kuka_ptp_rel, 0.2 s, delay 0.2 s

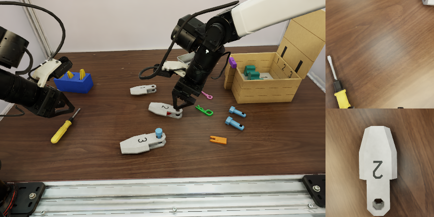R joints 52 111 81 -38 -7 -15, 263 -38 70, 14 36 -92, 93 -38 -1, 70. L joints -28 44 31 -39 7 5, 193 273 114, 47 -40 -79, -59 -80 6, 36. Camera -215 10 454, 75 1 -66, -1 -100 -3

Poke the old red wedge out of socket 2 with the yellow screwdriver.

R: PTP_REL {A1 0.00, A2 -0.05, A3 0.30, A4 -0.14, A5 -0.18, A6 0.01}
R: GRIP(71.3)
L: PTP_REL {A1 -0.04, A2 -1.52, A3 -0.33, A4 -1.55, A5 -1.55, A6 -1.77}
L: GRIP(35.0)
